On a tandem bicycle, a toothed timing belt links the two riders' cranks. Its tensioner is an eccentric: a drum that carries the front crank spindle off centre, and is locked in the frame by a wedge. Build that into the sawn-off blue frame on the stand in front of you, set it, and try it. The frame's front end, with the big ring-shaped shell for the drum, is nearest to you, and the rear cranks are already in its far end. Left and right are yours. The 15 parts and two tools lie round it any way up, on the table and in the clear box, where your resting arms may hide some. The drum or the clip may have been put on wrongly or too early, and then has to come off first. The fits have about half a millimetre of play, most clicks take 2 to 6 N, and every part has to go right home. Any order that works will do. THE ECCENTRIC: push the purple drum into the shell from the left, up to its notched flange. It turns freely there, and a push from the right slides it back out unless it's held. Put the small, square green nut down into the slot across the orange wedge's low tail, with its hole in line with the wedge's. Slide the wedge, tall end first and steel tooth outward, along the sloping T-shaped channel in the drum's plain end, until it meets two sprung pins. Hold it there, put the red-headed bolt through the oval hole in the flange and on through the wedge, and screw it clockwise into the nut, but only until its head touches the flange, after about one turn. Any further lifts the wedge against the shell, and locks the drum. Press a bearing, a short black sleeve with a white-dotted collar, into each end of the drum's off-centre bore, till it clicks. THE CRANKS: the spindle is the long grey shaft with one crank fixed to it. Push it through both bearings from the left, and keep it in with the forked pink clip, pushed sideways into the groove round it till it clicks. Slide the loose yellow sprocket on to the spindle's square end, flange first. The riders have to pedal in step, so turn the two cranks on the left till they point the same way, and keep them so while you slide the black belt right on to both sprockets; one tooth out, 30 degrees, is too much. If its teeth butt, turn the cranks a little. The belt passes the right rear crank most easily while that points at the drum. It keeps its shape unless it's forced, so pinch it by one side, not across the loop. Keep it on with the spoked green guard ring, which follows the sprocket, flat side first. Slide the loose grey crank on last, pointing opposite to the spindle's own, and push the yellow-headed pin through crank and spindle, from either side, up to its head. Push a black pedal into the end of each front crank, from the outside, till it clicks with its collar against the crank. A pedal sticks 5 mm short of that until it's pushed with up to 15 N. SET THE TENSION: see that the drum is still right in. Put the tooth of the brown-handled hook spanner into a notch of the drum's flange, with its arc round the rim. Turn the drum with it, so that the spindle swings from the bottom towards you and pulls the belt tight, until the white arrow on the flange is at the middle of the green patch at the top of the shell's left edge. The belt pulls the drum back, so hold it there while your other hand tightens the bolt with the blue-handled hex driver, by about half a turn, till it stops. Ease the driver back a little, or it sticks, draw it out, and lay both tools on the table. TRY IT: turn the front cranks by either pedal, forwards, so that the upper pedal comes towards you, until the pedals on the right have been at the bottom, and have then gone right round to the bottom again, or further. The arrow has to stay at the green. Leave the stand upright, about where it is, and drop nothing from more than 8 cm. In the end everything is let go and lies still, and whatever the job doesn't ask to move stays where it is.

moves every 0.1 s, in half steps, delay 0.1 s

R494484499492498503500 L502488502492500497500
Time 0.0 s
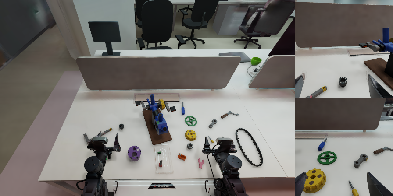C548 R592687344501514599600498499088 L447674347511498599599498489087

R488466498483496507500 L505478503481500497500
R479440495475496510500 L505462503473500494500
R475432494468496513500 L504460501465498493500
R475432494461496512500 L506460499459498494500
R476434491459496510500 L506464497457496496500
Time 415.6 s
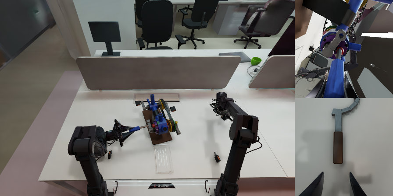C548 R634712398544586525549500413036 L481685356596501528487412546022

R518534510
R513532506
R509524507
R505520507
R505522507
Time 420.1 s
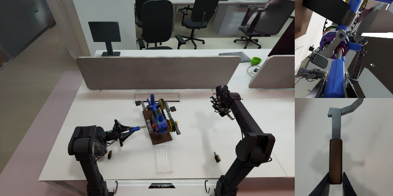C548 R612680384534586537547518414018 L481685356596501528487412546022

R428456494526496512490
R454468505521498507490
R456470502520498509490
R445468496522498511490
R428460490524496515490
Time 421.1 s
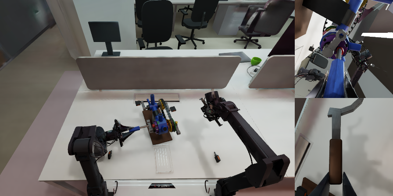C548 R585671374517582555549542423018 L481685356596501528487412546022

R455472495518496515490
R443472486521494519490
R426466477522492523490
R452470493519496517490
R454474489517496518490
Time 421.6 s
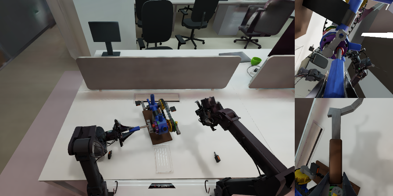C548 R572668368504578562547553430018 L481685356596501528487412546022

R444474480517494522490
R431468470520492527490
R456472486517496520490
R455474484515496522490
R446474474514492526490
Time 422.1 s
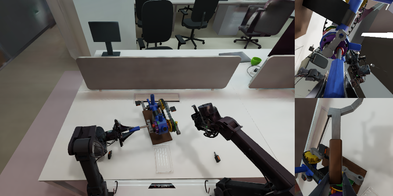C548 R562666360491574567543563436018 L481685356596501528487412546022

R438472465515490530490
R438472463515490532490
R437474459513488532490
R444474464511490531490
R446474461509488533490
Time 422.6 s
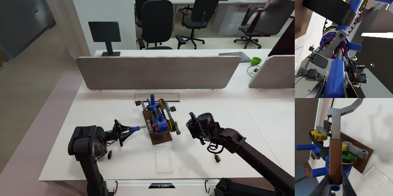C548 R550664349472568568537573443018 L481685356596501528487412546022

R445478456508488537490
R450476463507488533490
R452478461505488534490
R449480453503484536490
R456480462503488532490
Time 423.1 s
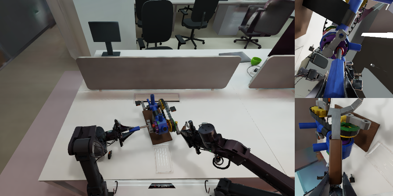C548 R540664337453560564527580446018 L481685356596501528487412546022

R454480462503486534490
R451482453501482536490
R461480465500486530490
R458480464499484533490
R453486456497480537490
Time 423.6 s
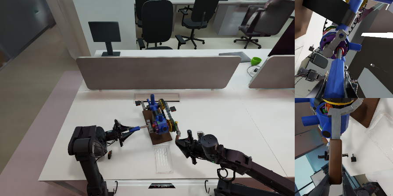C548 R532666326435552556519582446018 L481685356596501528487412546022

R445494445496472539490
R446494447496470539490
R448500461502468538490
R449504469506464538490
R459512494515464534490
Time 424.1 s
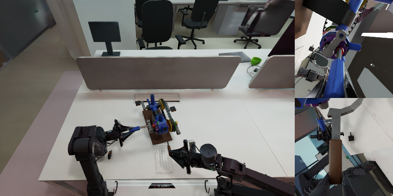C548 R523673314416540536514581443018 L481685356596501528487412546022

R470512515525466531490
R480492515524476523490
R489480520525482519490
R496480529527488516490
R502492530524490513490
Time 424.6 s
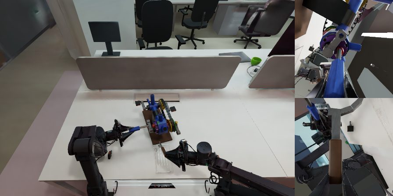C548 R520681317407528523514586452018 L481685356596501528487412546022

R499484522522490513490
R492464527520492511490
R487450538516494510490
R488450530514496510490
R492466511511496508490
